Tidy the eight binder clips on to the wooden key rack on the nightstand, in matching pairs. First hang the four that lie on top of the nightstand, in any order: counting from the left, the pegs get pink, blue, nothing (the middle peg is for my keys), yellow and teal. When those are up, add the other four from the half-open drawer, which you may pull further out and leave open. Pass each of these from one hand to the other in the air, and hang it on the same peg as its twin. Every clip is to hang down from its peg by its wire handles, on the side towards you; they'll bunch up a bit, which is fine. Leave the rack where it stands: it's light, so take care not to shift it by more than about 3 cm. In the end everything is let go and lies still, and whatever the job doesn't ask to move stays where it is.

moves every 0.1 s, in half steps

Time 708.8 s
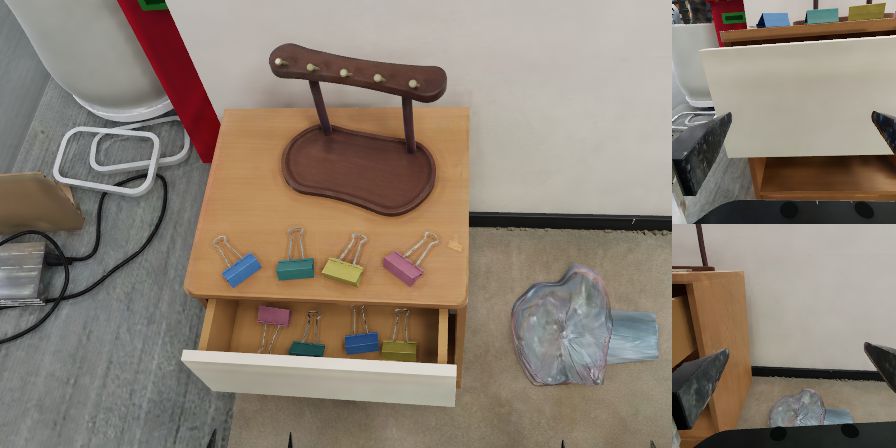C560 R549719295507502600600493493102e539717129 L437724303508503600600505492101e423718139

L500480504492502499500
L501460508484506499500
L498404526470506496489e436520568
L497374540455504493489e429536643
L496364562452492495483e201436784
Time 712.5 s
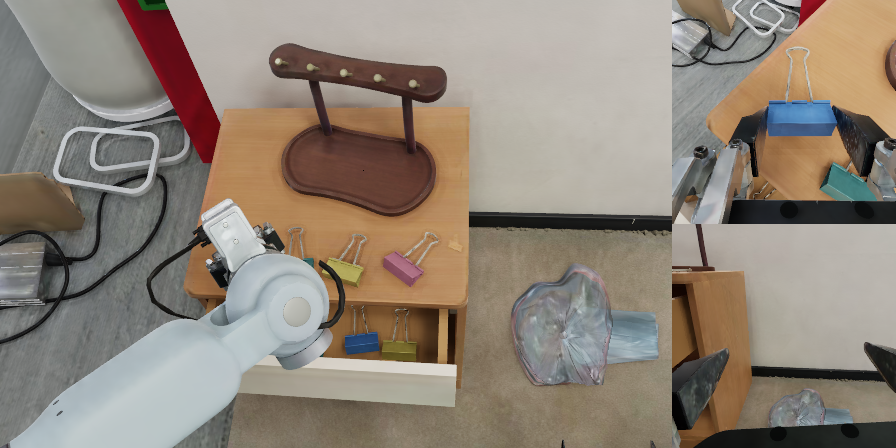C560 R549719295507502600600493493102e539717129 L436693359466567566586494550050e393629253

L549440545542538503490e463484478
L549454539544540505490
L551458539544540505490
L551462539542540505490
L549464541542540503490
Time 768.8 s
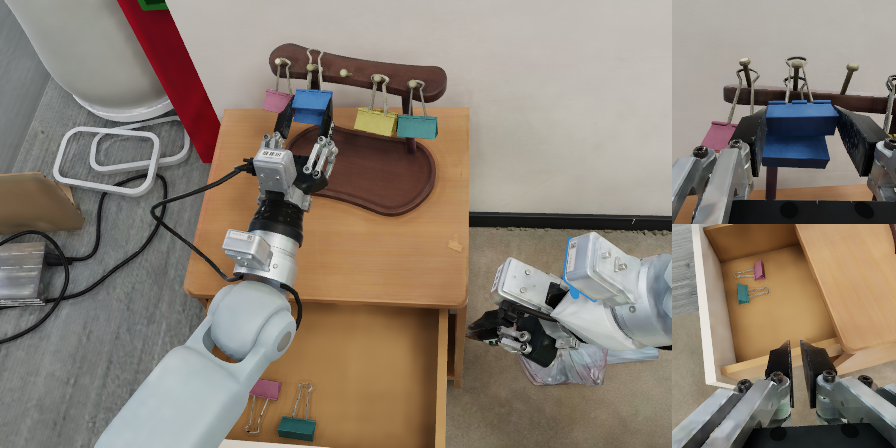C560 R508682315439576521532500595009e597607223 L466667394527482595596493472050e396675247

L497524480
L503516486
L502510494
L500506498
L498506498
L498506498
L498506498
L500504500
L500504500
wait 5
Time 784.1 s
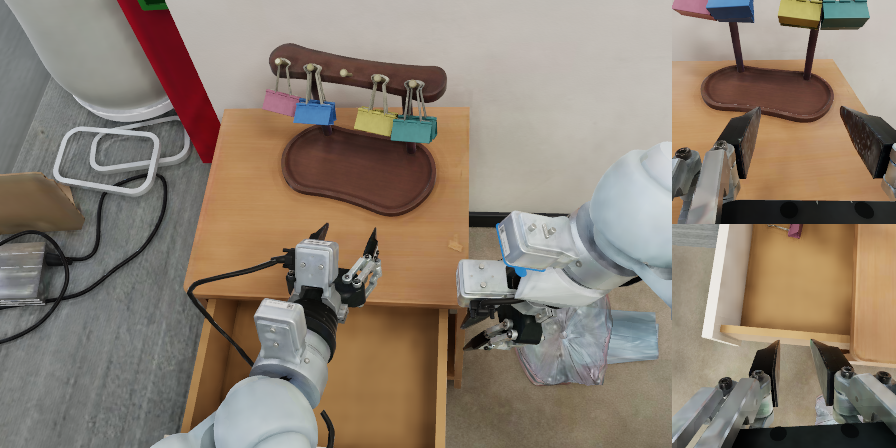C560 R507687315453588500497499600025e582608237 L474683350524539589597494477061e382676237

L409542422463500516500
L411544424463500514500
L407546424463500514500e434438464
L407548428463500516500e436428466
L405550430465500518500
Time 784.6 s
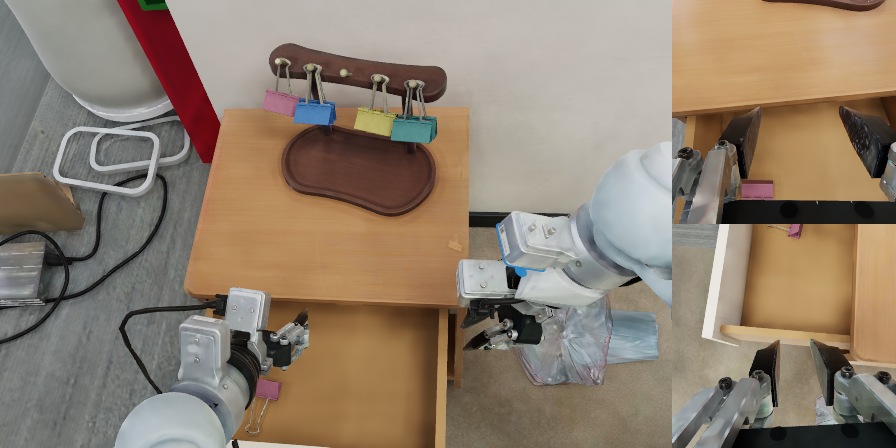C560 R507687315453588500497499600025e582608237 L450697330516570569598499478060e366663228

L422568437465500516500
L426582447465500518500e467390488
L443598462467500516500e488408507
L450604475471498516500
L471602482475498512500
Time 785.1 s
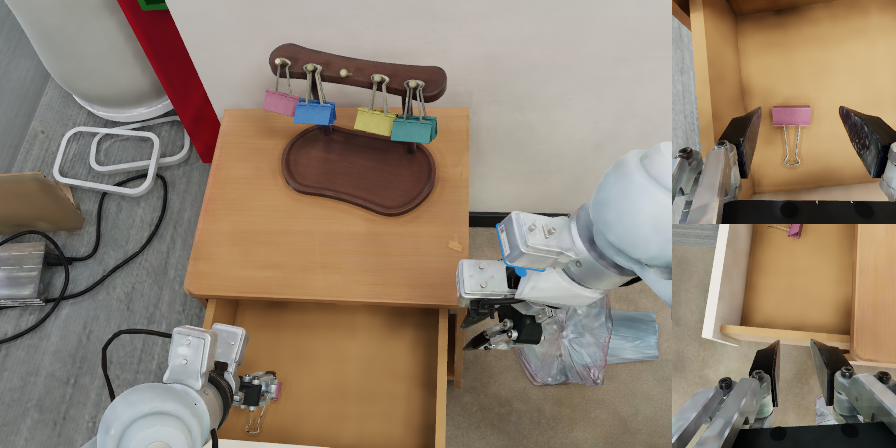C560 R507687315453588500497499600025e582608237 L437720318506588546597505477060e361645227

L483592489479500509500e524478533
L488564495486500507500e520476525
L488540499492498505500
L494516500
L500506502
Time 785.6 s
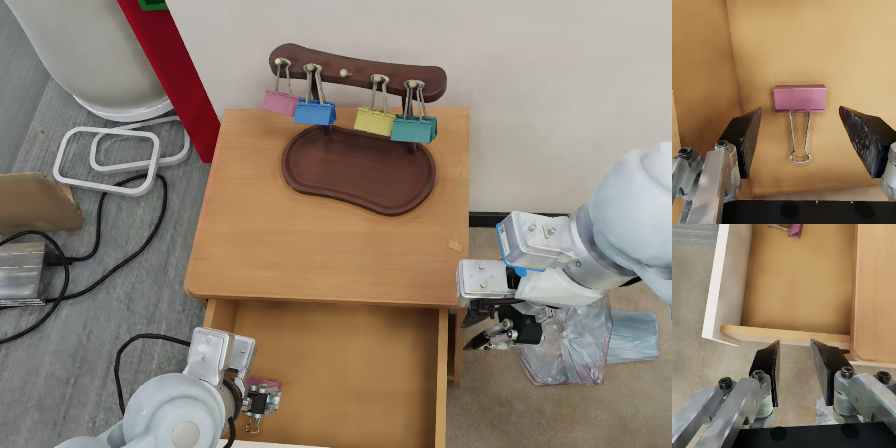C560 R507687315453588500497499600025e582608237 L434731317503592539597507477060e365643232

hold
hold
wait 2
L502516506498494496500
L503530512497488490500
L501542518497488490500
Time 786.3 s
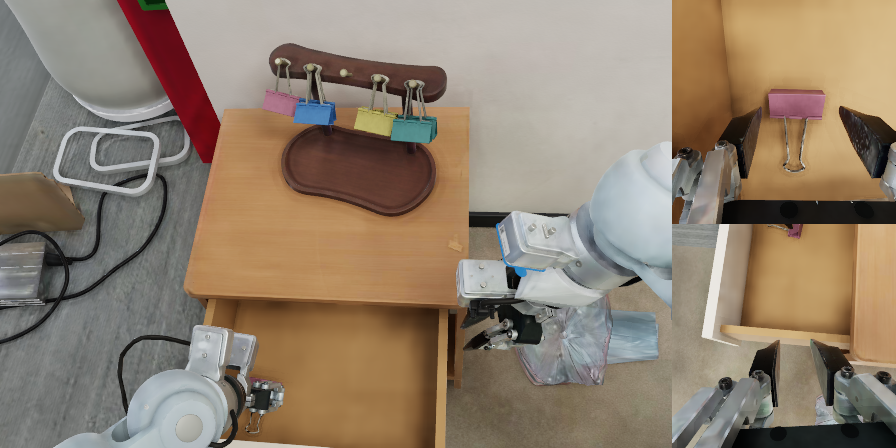C560 R507687315453588500497499600025e582608237 L435734318504592538598503481060e366644233

L497546520497490492500e515496515
L499534516500494496500e515484517
L493520510
L498508506500500502476
L500502504500500500476
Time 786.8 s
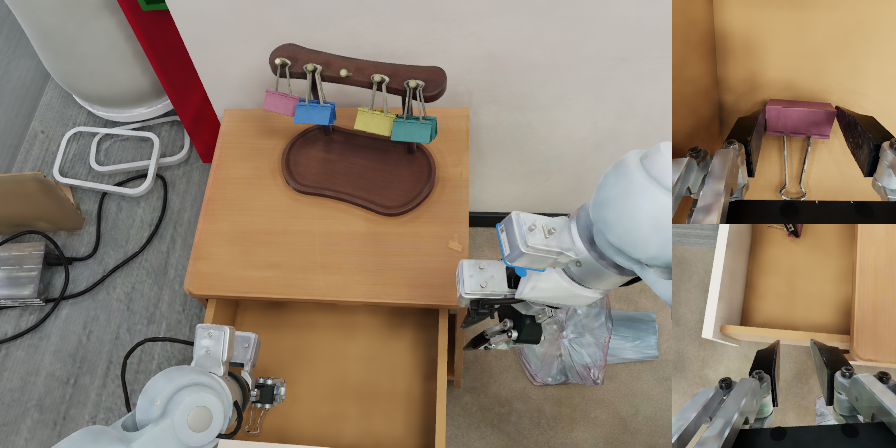C560 R507687315453588500497499600025e582608237 L436741321506593537599500485052e368642236

L498500502500500500482e504476506
L498498500500500500486e506470506
L502486498500502502486
L510474499500502500486
L538464496500524500490
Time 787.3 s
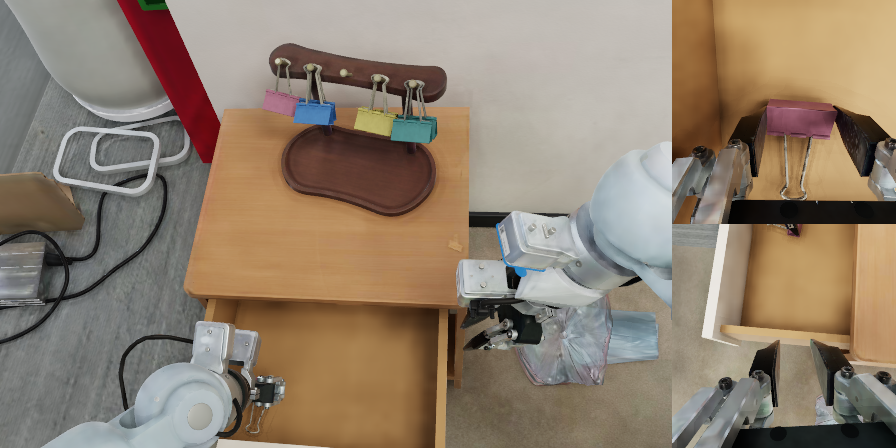C560 R507687315453588500497499600025e582608237 L437739321507593536598500482050e369637237

L559462490502546500490e508462507
L567474486502558500490e517444513
L557488484500562502490
L549498483498562502490
L545498489500562502490
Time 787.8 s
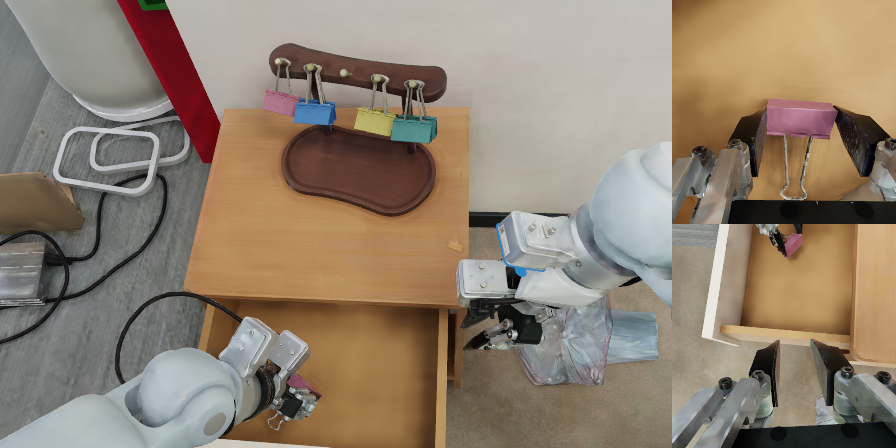C560 R507687315453588500497499600025e582608237 L454735317526593528575499433050e375626241

L547498489500562502490
L551498489500562500490e554454531
L551496489502562500490e564450534
L544496491502562504490
L546508493500558504490
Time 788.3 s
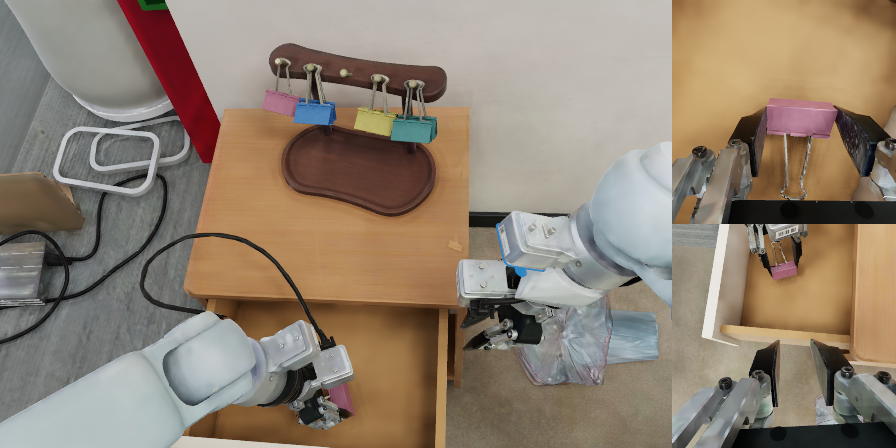C560 R507687315453588500497499600025e582608237 L468735313537593509526499403050e388618248

L552516495502554502490
L536526498502532500490
L518532501500512500490
L506526502
L504516500
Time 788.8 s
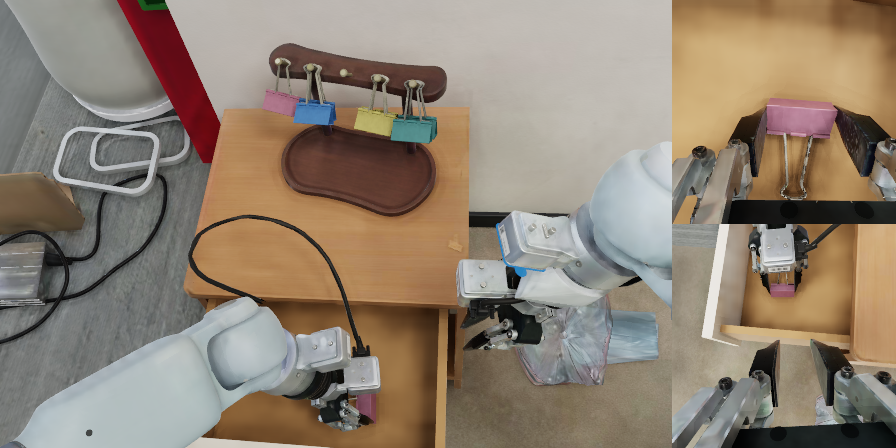C560 R507687315453588500497499600025e582608237 L475741312538593501505499400050e397621253

L502504502
hold
hold
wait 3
L500500500500500500514
L500498500500500500514
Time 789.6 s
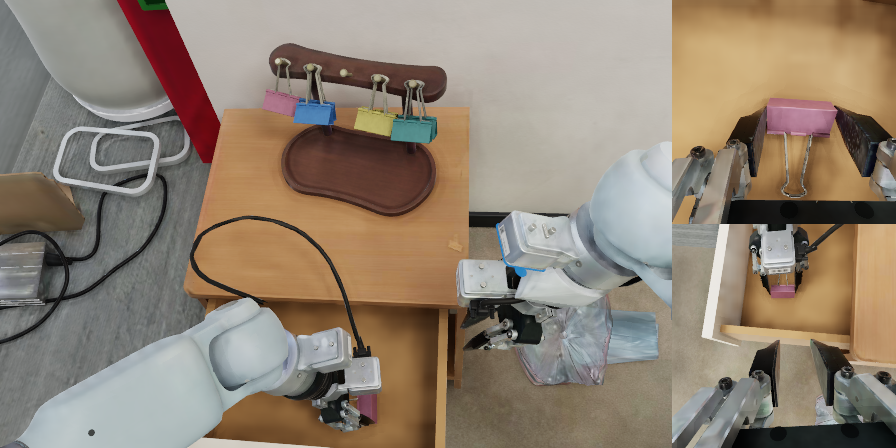C560 R507687315453588500497499600025e582608237 L475741312538593502505500400056e397620253

L496488502500500500516
L492476503500500500508
L480446507502498500500
L472422508502496498500
L459404515515480487500
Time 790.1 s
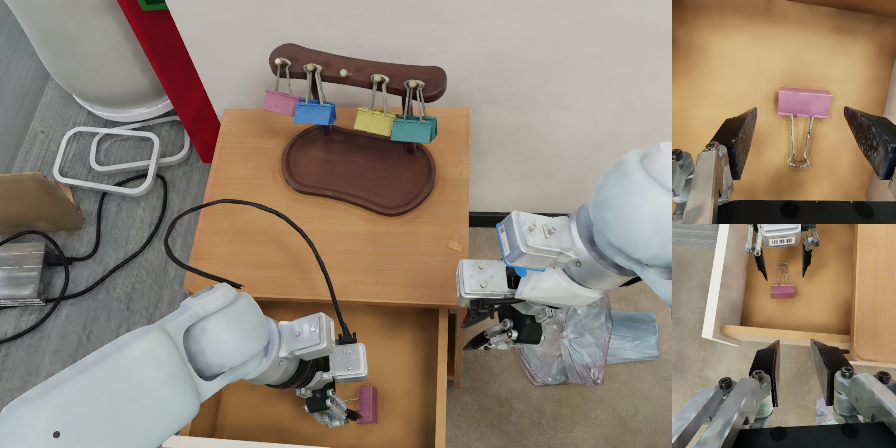C560 R507687315453588500497499600025e582608237 L471729315539592506509503400067e391616248

L449400517527466476500
Re494488498 L448412505530460470500e357514391
Re492486499 L460420501532458468500e371536390
R488514499 L464430496532458468500
R472526496500502500500 L464432498534458468500
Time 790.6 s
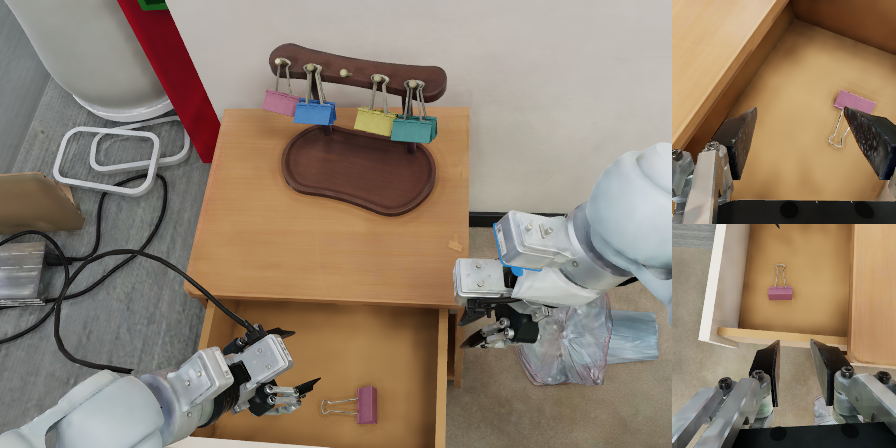C560 R506687316453588500498498600025e581607237 L457709321549574545546522414067e363619225

R435552486498502500500 L466438502534458466500
R409570482498504500500 L466448502532458466500
R394582477 L466456502532458468500
R400582478498502498500 L464460506532456468500
R409586482498502494500 L464466508532456468500
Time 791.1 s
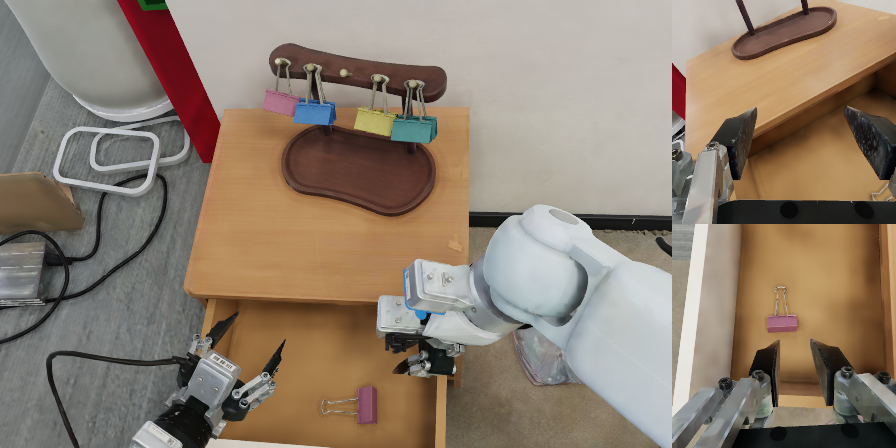C560 R484705314454589503503498600025e572613244 L445692326536534587585525455067e352631211

R415590483497500492500 L464470508532456468500e507538522
R425594489497500490500e436552538 L467474510530458468500e519540545
R435596494497502488500 L467476512530458468500
R448586495497500488500 L471480514528462472500
R456578497499500488500 L473486516525466476500
